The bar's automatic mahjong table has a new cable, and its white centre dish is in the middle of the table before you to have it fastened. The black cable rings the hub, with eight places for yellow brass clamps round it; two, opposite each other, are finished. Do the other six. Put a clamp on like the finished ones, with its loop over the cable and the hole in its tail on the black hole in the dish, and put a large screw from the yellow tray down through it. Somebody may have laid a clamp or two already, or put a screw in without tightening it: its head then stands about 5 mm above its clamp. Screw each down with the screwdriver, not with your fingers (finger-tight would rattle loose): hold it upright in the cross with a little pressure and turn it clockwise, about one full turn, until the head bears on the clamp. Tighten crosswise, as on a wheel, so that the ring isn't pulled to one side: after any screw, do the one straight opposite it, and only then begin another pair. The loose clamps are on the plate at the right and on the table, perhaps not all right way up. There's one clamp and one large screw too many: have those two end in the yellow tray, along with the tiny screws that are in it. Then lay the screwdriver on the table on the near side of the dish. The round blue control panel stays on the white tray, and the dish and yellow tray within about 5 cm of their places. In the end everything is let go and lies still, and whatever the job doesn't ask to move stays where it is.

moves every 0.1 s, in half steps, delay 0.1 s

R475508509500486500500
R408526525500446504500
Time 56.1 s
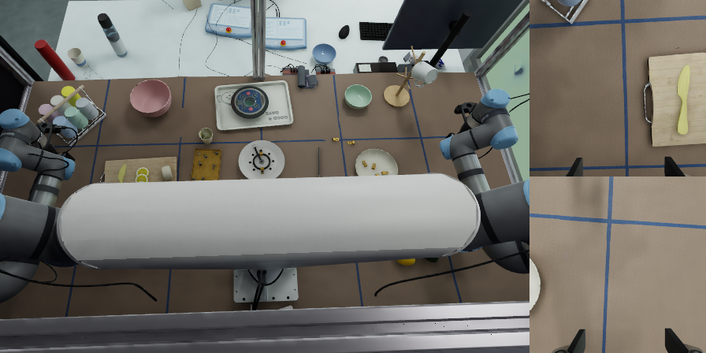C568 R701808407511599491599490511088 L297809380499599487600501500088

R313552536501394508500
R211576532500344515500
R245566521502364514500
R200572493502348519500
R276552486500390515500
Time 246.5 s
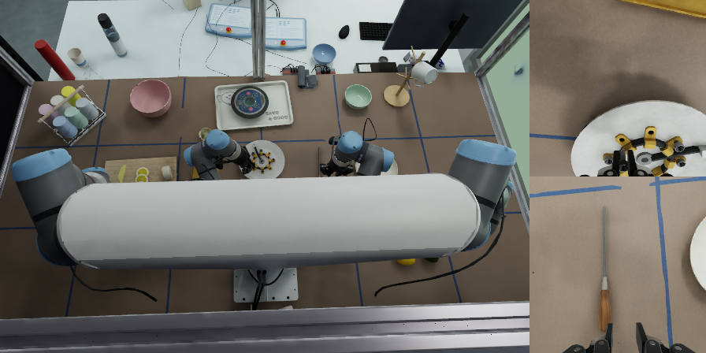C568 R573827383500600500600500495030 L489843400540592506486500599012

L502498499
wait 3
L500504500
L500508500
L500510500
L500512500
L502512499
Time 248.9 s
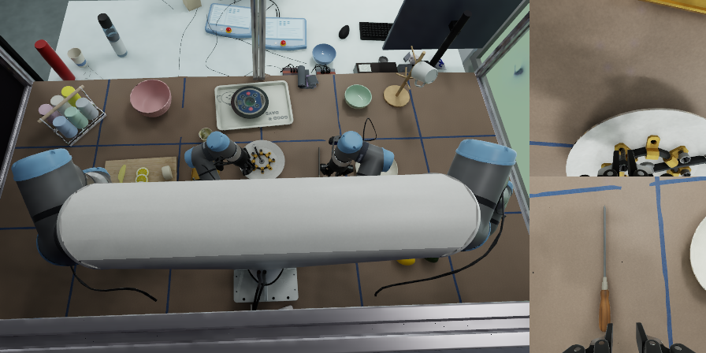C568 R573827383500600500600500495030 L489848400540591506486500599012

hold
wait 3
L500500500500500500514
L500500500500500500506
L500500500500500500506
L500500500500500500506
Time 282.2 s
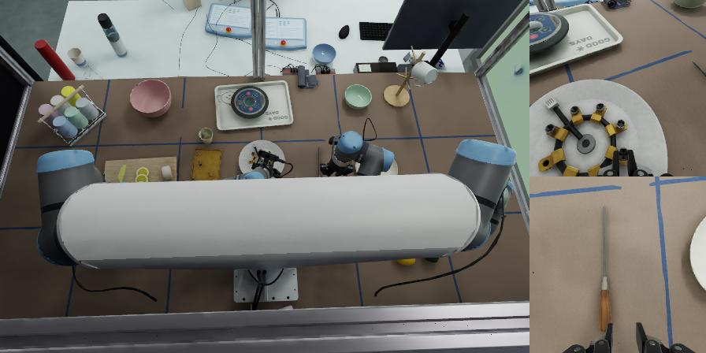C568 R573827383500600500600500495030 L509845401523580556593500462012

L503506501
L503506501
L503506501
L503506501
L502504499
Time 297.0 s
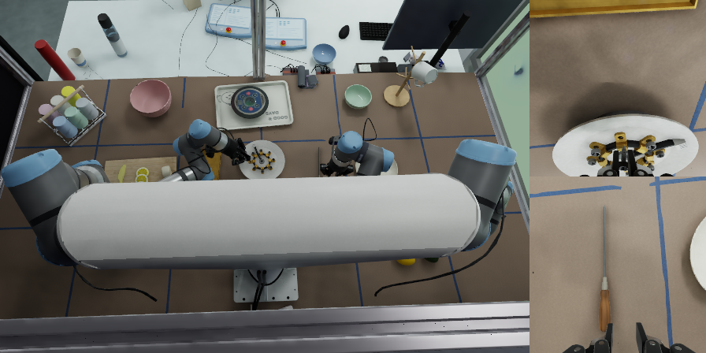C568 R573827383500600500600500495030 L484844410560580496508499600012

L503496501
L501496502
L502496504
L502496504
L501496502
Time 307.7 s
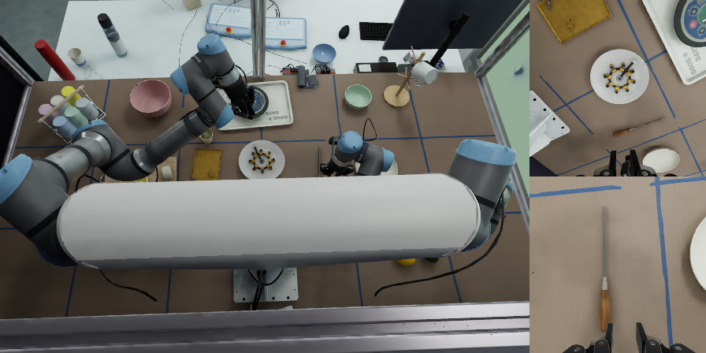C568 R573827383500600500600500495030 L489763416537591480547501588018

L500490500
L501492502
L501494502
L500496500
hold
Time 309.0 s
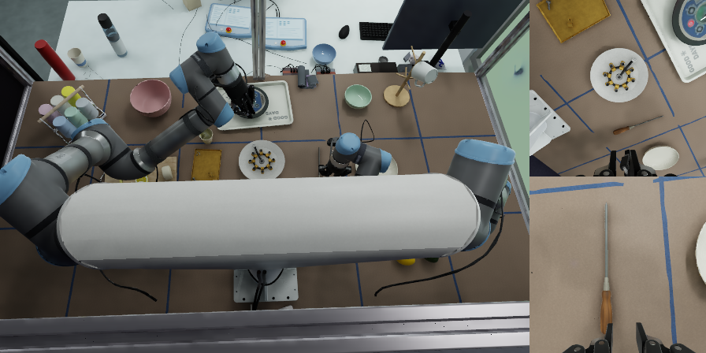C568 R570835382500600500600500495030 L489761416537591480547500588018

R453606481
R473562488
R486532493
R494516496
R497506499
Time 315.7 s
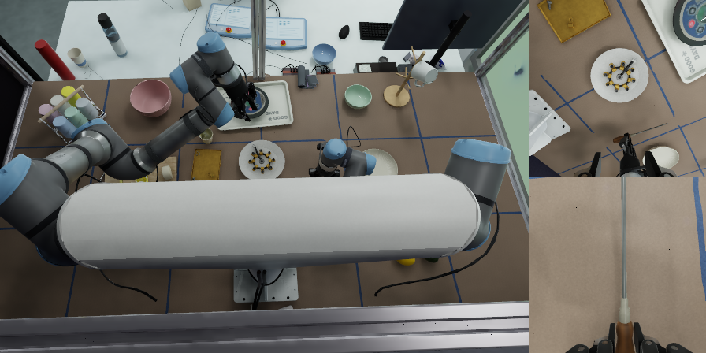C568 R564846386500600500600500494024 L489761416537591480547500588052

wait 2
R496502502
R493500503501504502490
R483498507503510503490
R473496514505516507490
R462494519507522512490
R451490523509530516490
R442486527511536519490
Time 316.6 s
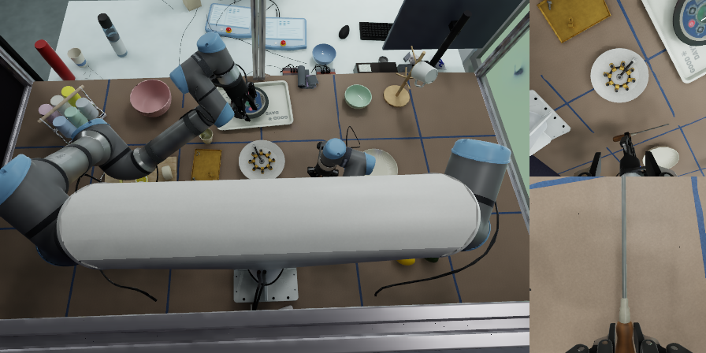C568 R561846388496600502599504487024 L489761416537591480547500588052

R433482531512542523490
R423476533512548528490
R416472537511554530490
R408466540509558535490
R402460540507562541490
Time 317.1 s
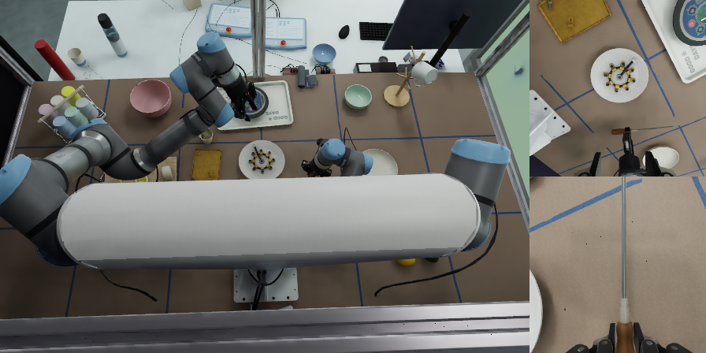C568 R550842393485598511592518465024 L489761416537591480547500588052

R398452542504566544490
R394446542502568549490
R392440543499570553490
R391434541496572556490
R392428538491572560490
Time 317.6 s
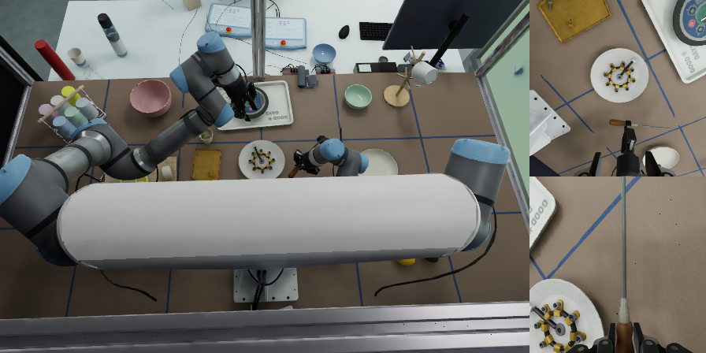C568 R535834399467592521567539437024 L489761416537591480547500588052

R393422535488572562490
R397418534484570564490
R400414530480568565490
R404410529477566567490
R409408526473562568490
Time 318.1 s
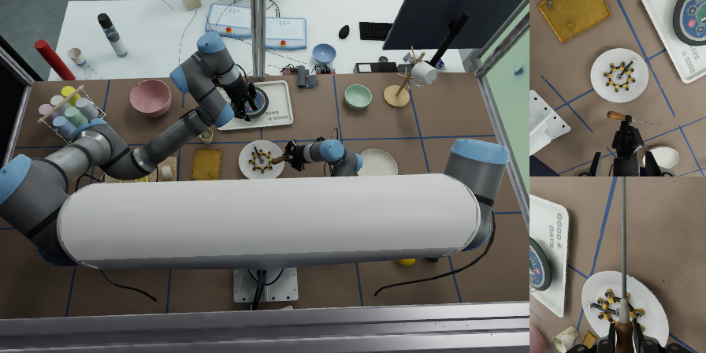C568 R520822405448580531524549416024 L489761416537591480547500588052

R416406523471558569490
R422406521469554568490
R429408518468550566490
R437410515467546565490
R442414512466542563490
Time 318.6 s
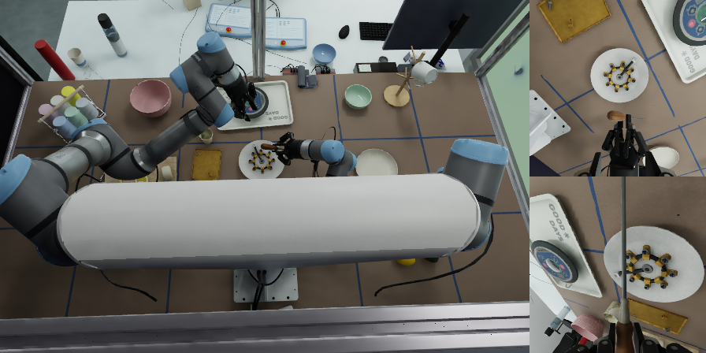C568 R508808408433563538483536408024 L489761416537591480547500588052

R449420509468536557490
R455426507469532555490
R463434505471526550490
R469442505474522542490
R475450502478518536490
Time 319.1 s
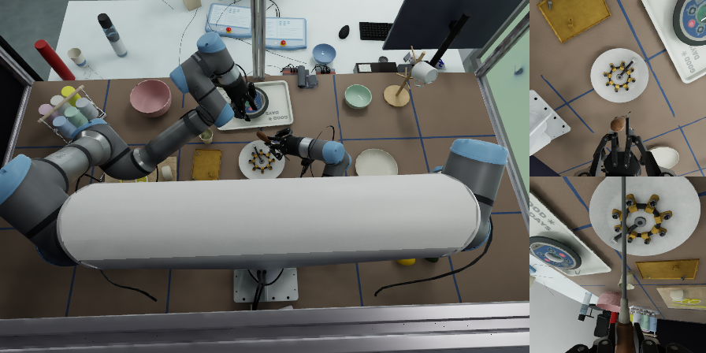C568 R501796409423548542458511410024 L489761416537591480547500588052

R479460502481514528490
R485472500487510521490
R489482500490506513490
R494492501495504509490
R496496500
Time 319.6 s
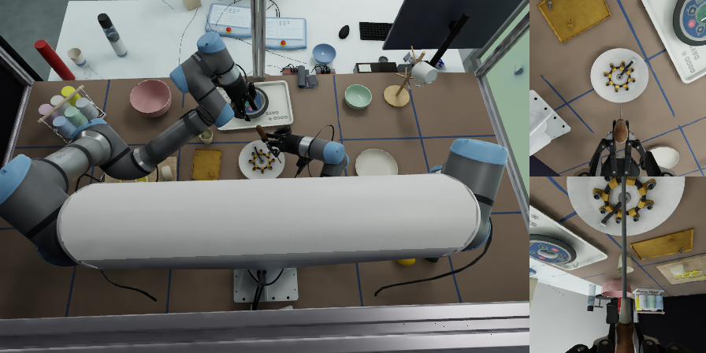C568 R499792410420543543453501412024 L489761416537591480547500588052

hold
hold
hold
hold
hold
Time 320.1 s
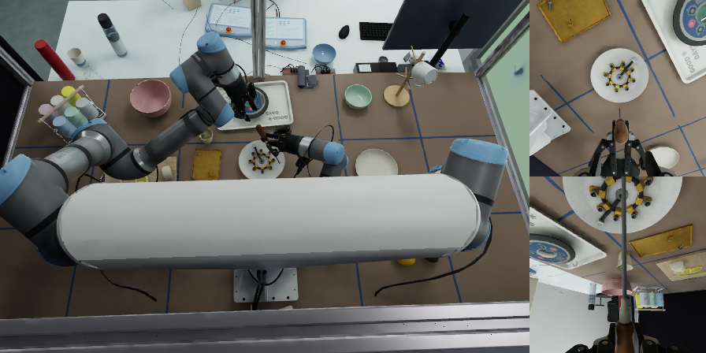C568 R498791410420542543453500412024 L490762416537591480547500588052

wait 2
L509510496
L526526484
L536536478
L531532480
L522524486
L514514492
L507508497
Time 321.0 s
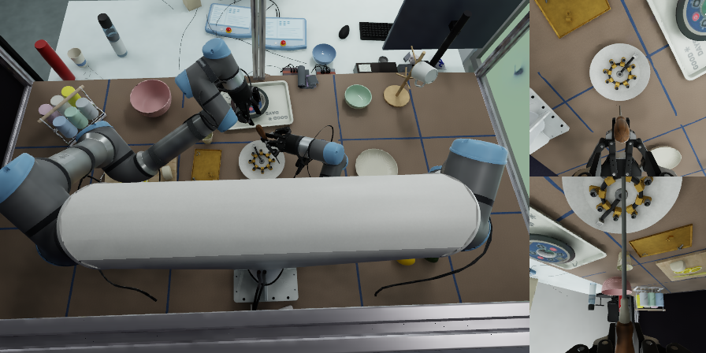C568 R498792410420542543453500412024 L493765413537591480547500588052

L504506498
hold
hold
hold
hold
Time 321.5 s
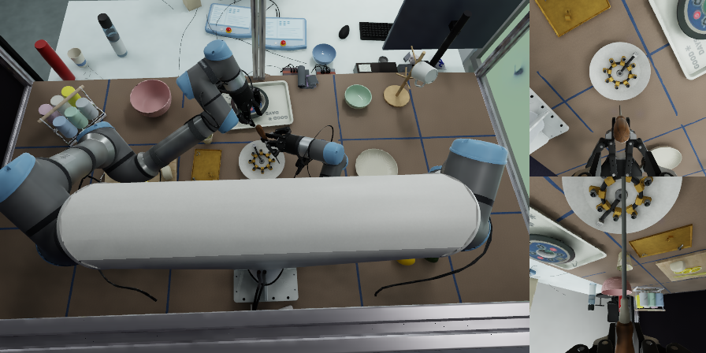C568 R498792410420542543453500412024 L494766413537591480547500588052

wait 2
L506522498
L518576492501502502500
L530628483
L534642479
L527616482
L518578486
L509542492
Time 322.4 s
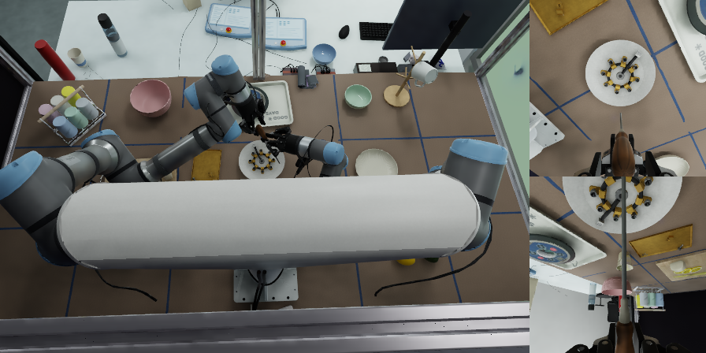C568 R499792410420542543453500412024 L498783411536591480548501588052

L505520496
L503508497
L502504499
hold
hold
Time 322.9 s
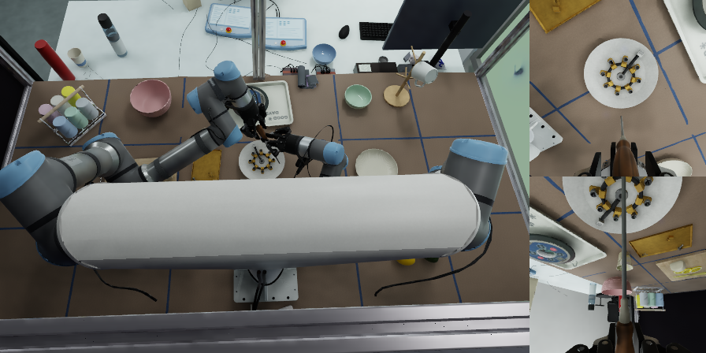C568 R499792410420542543453500412024 L498786410536591480548501588052

hold
hold
L500498500499500498460
L500498500499500498460
L500498500499500498460
hold
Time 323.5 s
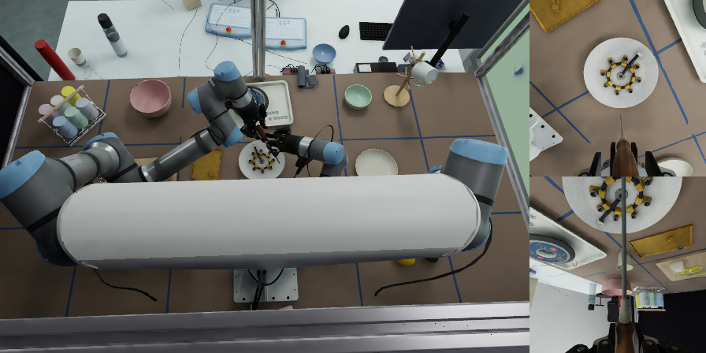C568 R499792410420542543453500412024 L499786410537591479548501588038

L498498501500500500462
L498500501500500500475
L498500501500500500475
L498500501500500500475
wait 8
R501502502499500498540
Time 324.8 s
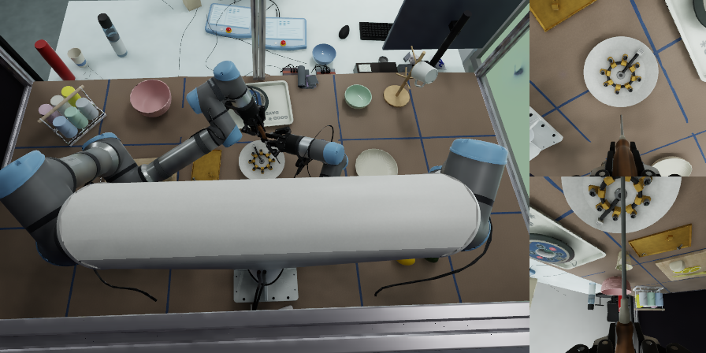C568 R498791409420542543453500412024 L499785410537591479548500588025

R501502502499500498540
R501502502499500498540
R501502502500500500540
R500500500500500500540
R500500500500500500526
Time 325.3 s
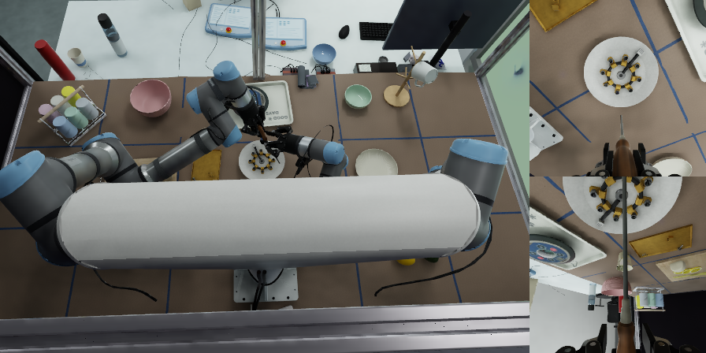C568 R499791410420542543453500412060 L499785410537591479548501588025

R500500500500500500510
R500502500500500500506
hold
hold
hold
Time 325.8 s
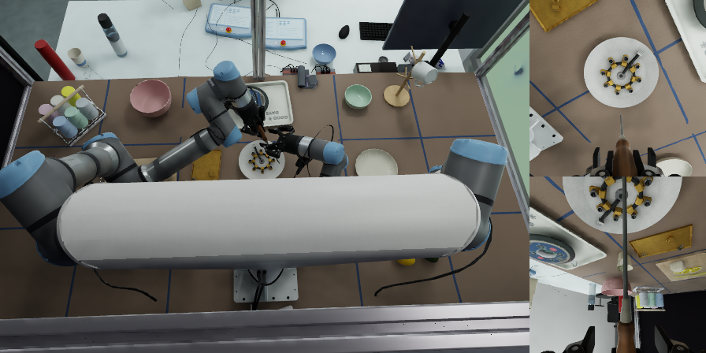C568 R499792410420542543453500412070 L498786410537591479548501588025

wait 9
R514522496500496496500
R554578489497484484500
R613648479491470469500
R673702466486458458500
R653672471487464464500
R673670462485462465500
R651634465486470473500
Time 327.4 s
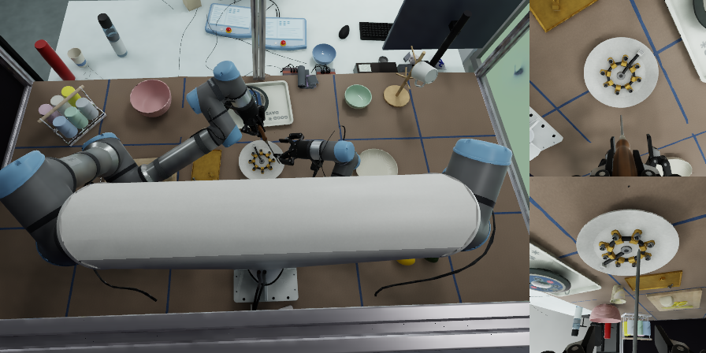C568 R516814406422557527468502405070 L498786410537591479548501588025

R613596475489478481500
R575560483494486487500
R544532492497492493500
R523516497
R513506499
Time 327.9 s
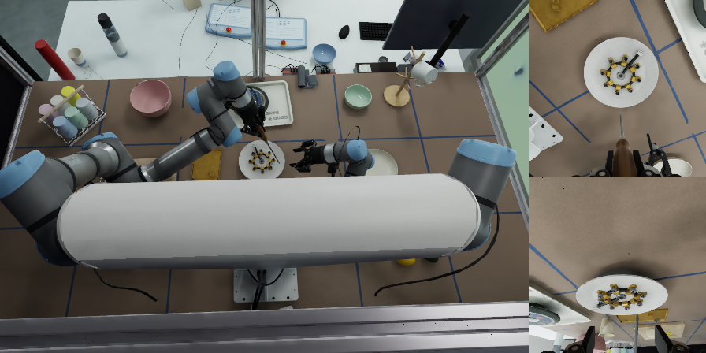C568 R530826402425564518477500403070 L498785410537591479548500588025

R507502501
R504500500
hold
hold
hold
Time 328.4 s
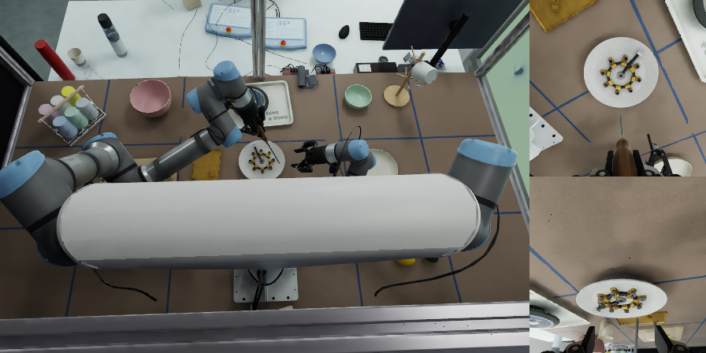C568 R531827402426565517477500403070 L498785410537591479548500588025

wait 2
L500502500503502501490
L504504500505508502490
L510510498511516504490
L517516495517528504490
L524522490522540506490
L528526488527552508490
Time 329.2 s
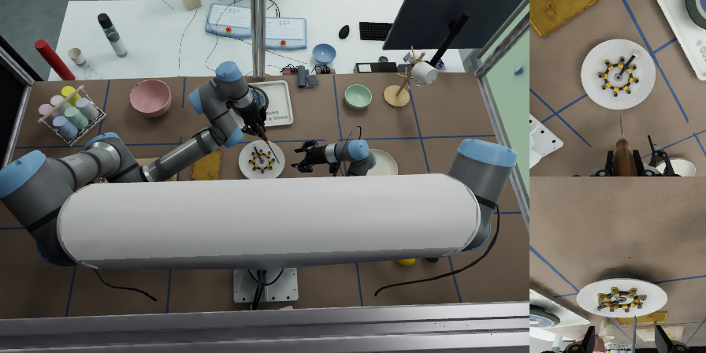C568 R531826403426564517477500403070 L500787410534592481555497584025

L530530485531562511490
L533530481534570513490
L532530479533578516490
L532528478534584518490
L531524476533588521490
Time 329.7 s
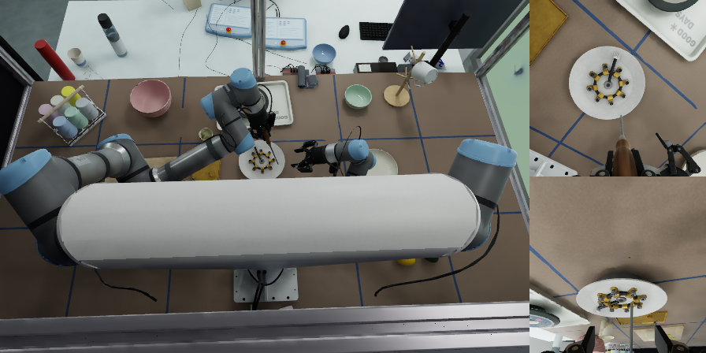C568 R531826402426565517477500403070 L505791408521597489583488555025

L526520475529588522490
L524516474527586523490
L519512474523582523490
L517508475518576522490
L514504477515568520490
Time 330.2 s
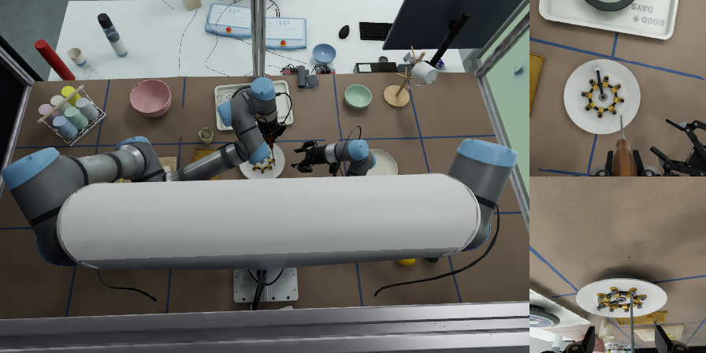C568 R531826402426564517477500403070 L508793404508600496598493516025

L511502480512556517490
L507502486507540512490
L504502489504526509490
L504502494502516506490
L502504495501508502490
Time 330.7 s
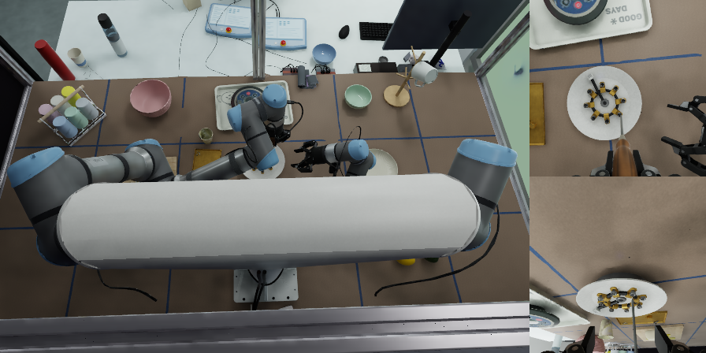C568 R531826402426565517477500403070 L509793402500600500600500493025

L501504497
L501504497
L501504497
hold
hold
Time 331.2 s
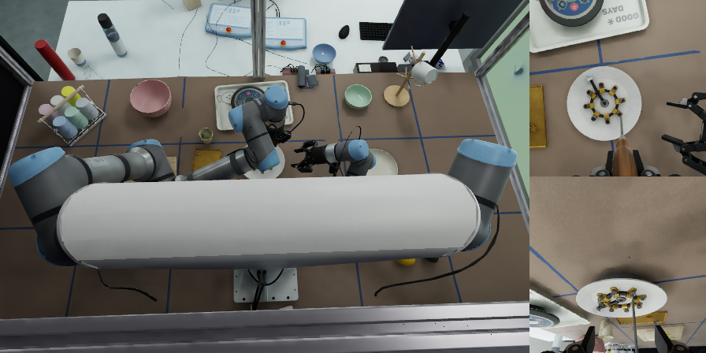C568 R531826402426565517477500403070 L509793402500600500600500491025

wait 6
L498500501
L498502501
L498504501
L497504499
L497506499
L497506499
L497506499
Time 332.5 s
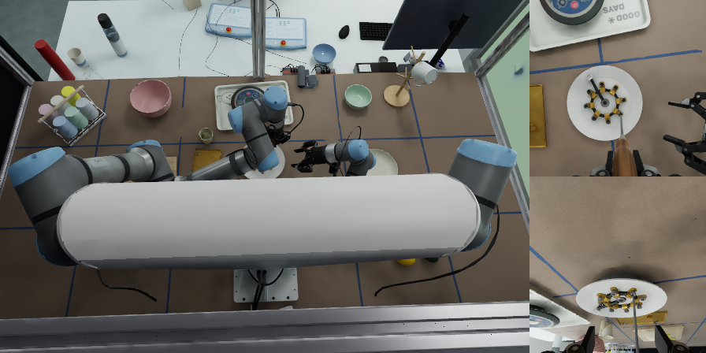C568 R531826402426565517477500403070 L509794402500600500600500491025

L497506499
L497506499
L497508499
L497506499
L499504498
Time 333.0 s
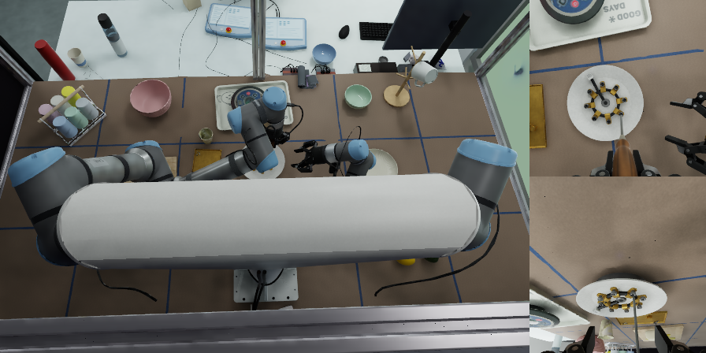C568 R531826402426565517477500403070 L508795402500600500600500491025

hold
hold
hold
hold
L500500500
L500502500
hold
hold
hold
hold
hold
L500502500
L500504500
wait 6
L500504500
L500504500
L498504501
L497504499
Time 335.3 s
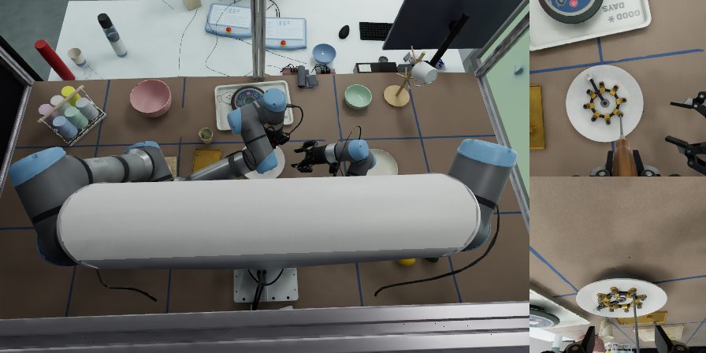C568 R531826402426565517477500403070 L509796402501600500600499491025

L497504499
L497504499
L497504499
L497504499
L497504499
L497504499499548503490
L497504497499596503490
L497504497499640503490
L498504494501670502490
L498504494501686502490
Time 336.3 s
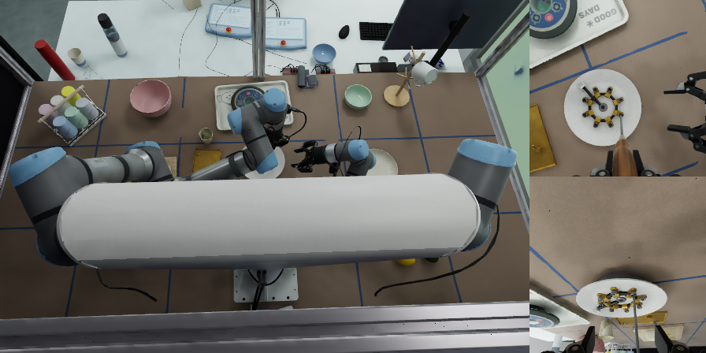C568 R531826402426565517477500403070 L508796402500600500588500452025

L498504496500694500490
L498504496500702500490
L497504497500708500490
L497504497500716500490
L497504497501724502490
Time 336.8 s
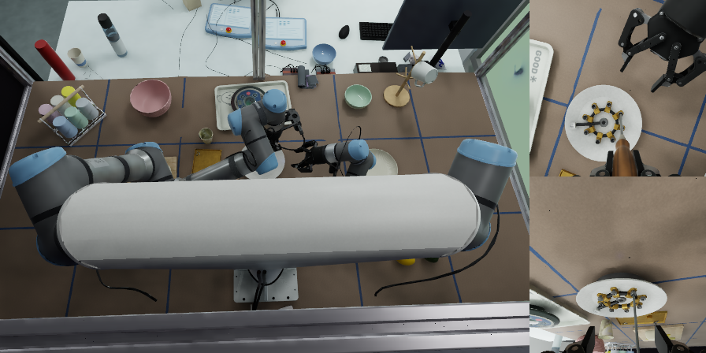C568 R531826402426565517477500403070 L508796401500600500509500400025

L498504496501730502490
L498504496501738502490
L499504498501746502490
L499504498501752502490
L497504499501760502490
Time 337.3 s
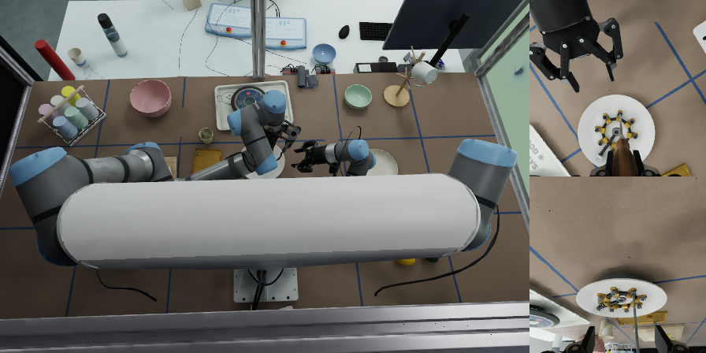C568 R531826402426565517477500403070 L508796401500600500435500424025

L497504499501766502490
L497504499501774502490
L497504497501782502490
L497504497501790502490
L497504499501796502490
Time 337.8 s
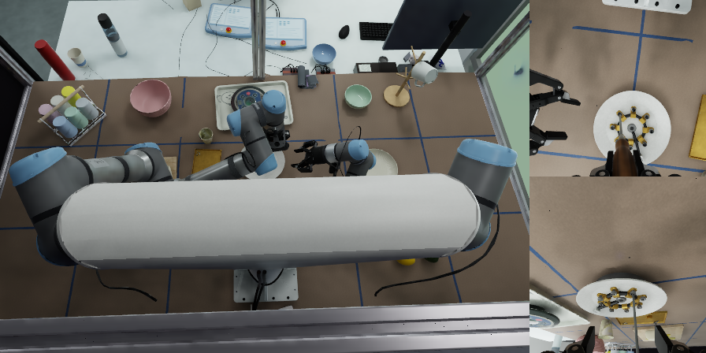C568 R531826402426565517477500403070 L509797401500600500400500502025

L497504499499804503490
L497504499499812503490
L497504499499820503490
L496504500499826503490
L496504500499834503490
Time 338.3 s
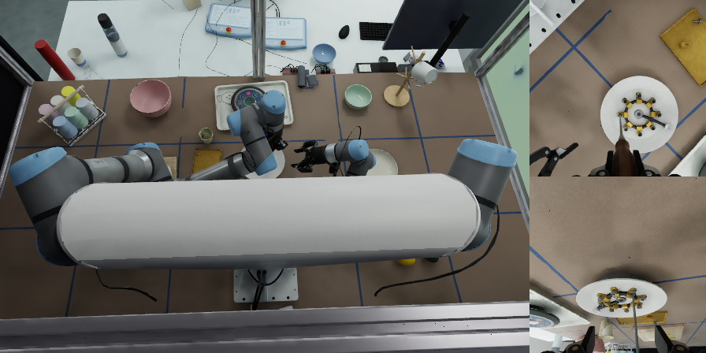C568 R531826402426565517477500403070 L509797401500600500438500579025

L496504500499842503490
L497504499501850502490
L497504499501856502490
L497504499500864500490
L498504501500872500490
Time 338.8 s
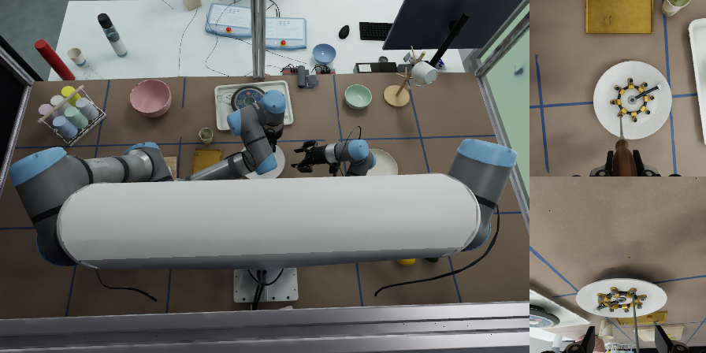C568 R531826402426565517477500403070 L508797401500600500521500598025

L498504501500880500490
L498502501500886500490
L498502501500894500490
L498502501501902502490
L498502501501860502490
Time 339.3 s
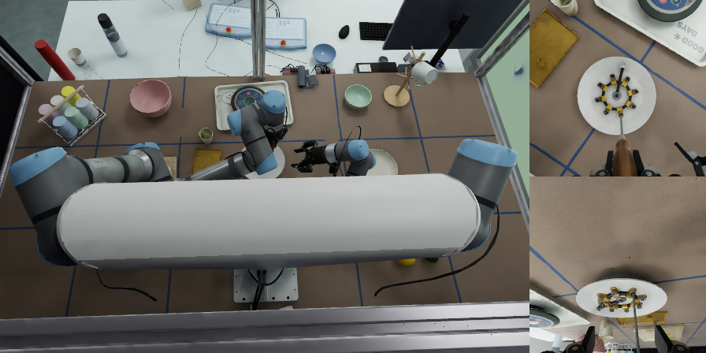C568 R531826402426565517477500403070 L508797401500600500589500545025

L498502501501820502490
L498502501501780502490
L498502501501740502490
L500502500501698502490
L500502500500658500490
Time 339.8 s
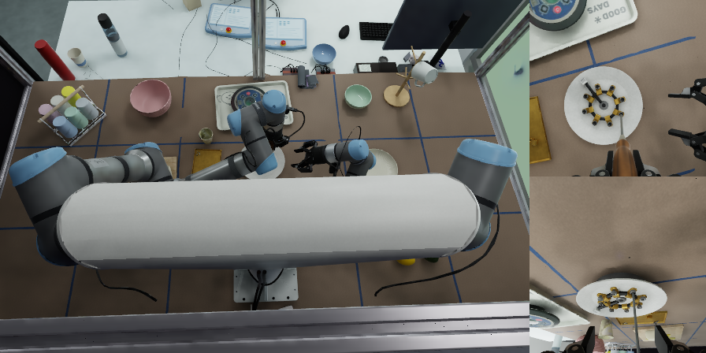C568 R531826402426565517477500403070 L508797401500600500588500452025

L499500498498618501490
L499502498498578501490
L499500498498542501490
L499500498498520501490
L499500498500510500490
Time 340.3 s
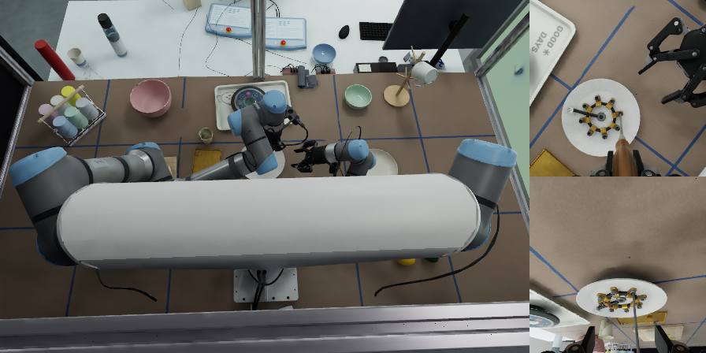C568 R531826402426565517477500403070 L508797401500600500561500421025

hold
hold
hold
L500464500
L500428500
